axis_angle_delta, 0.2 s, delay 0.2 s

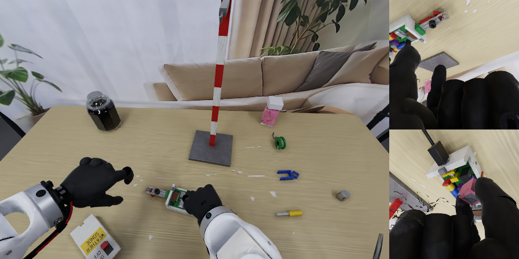R 333 -25 78, -4 25 -97, -98 -17 0, 20, tips 12 -134 201, 20 -153 190, -4 -128 129, 4 -129 100, 23 -132 101. L 355 179 185, -1 -42 -91, 97 -22 9, 30, tips -17 140 196, -4 172 188, -21 139 96, -6 135 87, 10 128 81. Camera 161 -12 621, 68 1 -74, 0 -100 -1

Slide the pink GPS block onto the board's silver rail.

right position: -1.2 6.2 -2.2; rotation: 0.08 -0.02 1.00 3.1; gripper: 0.0; thumb: 0.0 0.0 0.0; index: 0.0 0.0 0.0
left position: -0.5 2.0 0.7; rotation: 0.21 -0.97 -0.16 2.3; gripper: 3.0; thumb: 0.0 0.0 0.0; index: 0.0 0.1 0.0
